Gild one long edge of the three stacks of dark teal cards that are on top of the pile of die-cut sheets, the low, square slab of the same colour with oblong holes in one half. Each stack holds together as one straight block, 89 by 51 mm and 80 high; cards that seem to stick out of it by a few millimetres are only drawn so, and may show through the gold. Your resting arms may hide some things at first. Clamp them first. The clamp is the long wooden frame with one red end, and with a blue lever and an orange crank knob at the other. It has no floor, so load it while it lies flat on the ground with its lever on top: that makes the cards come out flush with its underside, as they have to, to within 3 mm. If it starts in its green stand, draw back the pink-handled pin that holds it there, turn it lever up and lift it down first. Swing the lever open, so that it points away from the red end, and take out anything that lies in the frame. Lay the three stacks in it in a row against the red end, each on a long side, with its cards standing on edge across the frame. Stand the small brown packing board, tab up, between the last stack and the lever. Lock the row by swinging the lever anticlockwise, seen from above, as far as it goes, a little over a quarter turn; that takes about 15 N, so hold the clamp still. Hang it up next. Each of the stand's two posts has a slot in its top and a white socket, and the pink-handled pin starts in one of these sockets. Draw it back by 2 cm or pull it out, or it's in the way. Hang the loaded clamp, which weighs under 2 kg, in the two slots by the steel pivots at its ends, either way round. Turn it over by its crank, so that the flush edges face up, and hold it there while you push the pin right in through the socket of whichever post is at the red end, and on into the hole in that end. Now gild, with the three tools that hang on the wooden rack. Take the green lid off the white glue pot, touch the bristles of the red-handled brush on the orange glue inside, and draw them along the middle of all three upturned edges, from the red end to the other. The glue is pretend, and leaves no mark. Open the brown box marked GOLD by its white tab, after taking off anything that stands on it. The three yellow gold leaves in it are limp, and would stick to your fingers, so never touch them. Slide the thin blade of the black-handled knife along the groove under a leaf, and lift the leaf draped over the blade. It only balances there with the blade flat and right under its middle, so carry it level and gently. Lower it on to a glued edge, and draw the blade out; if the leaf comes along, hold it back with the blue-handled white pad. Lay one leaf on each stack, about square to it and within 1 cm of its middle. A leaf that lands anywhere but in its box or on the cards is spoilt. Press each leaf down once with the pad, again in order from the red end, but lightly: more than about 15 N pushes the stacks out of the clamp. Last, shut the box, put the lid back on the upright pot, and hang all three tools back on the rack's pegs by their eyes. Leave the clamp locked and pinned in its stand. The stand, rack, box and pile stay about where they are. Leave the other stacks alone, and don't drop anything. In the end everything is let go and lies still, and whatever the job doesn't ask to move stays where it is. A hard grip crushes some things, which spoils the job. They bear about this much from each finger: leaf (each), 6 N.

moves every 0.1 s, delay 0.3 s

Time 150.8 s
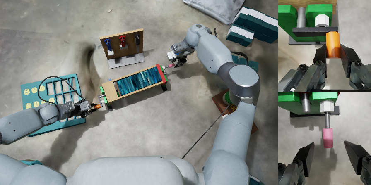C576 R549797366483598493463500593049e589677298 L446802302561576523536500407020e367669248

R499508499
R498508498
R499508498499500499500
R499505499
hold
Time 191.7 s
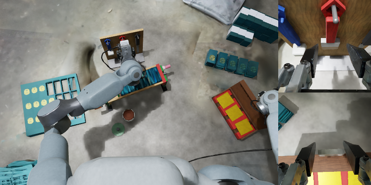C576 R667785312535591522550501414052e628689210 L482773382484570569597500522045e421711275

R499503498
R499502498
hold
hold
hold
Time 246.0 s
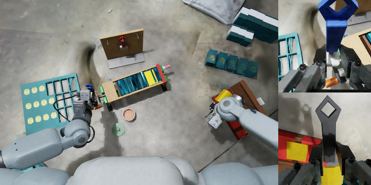C576 R598789297515598513424503565020e638659235 L444763319499570571600500501020e366680229

R465490515500488501490
R466490516500488501490
R466491514501488500490
R466491515501488500490
R465491513500488501490
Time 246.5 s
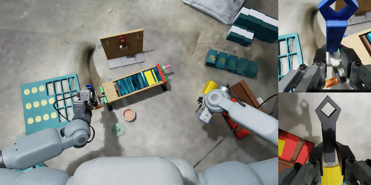C576 R583784305512598515413503549020e636665243 L444763319499570571600500501020e366680229

R467491514501488500490
R468491514501488500490
R466492513500488501490
R467492513500488500490e486514519
R468492513500488500490e485513520
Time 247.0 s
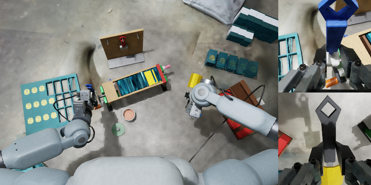C576 R566780311508598518404503529020e631671253 L444763319499570571600500501020e366680229

R467492513501488500490
R469492514501489500490
R468493512500488500490
R468494512500488500490
R467495510500488500490
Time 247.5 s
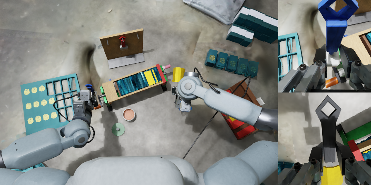C576 R550776318504598519400502507020e624677264 L444763319499570571600500501020e366680229

R468496509500489500490e480497526
R467498506500489500490e479495527
R467499505501488499490
R467503499501488500490
R467506495500489500490
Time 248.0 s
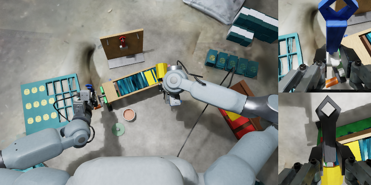C576 R533774323499598519401502487020e615679276 L444763319499570571600500501020e366680229

R472510489499491500490e480498519
R478511488500493500490e483495516
R487509490501495499490
R493505494
R494505493
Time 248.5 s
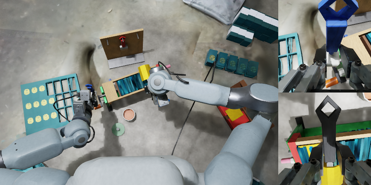C576 R516777321495598519405501469020e605680286 L444763319499570571600500501020e366680229

R495507491500499499490e494497506
R494508489e493496507
R496505493500498500490
R496503495
R496503494
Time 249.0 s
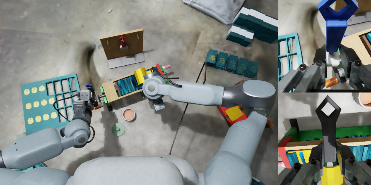C576 R513780317496598519406503465020e601680289 L444763319499570571600500501020e366680229

R496505493499499500490
R496505492
R498503495
R499502497e499497502
Re499496502
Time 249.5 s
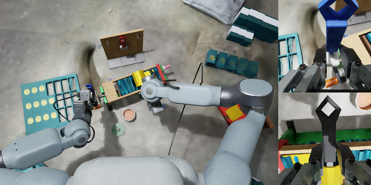C576 R511782315495598519407502464020e600680290 L444763319499570571600500501020e366680229

hold
hold
hold
hold
R500506501
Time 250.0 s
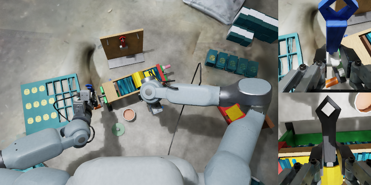C576 R510783314495598519407502464020e599680291 L444763319499570571600500501020e366680229

R500512501
R502512499499499499490
R501508498498499499490
R500504500497500499490
R501504500496500498490
R502501498497500498490
R504499496
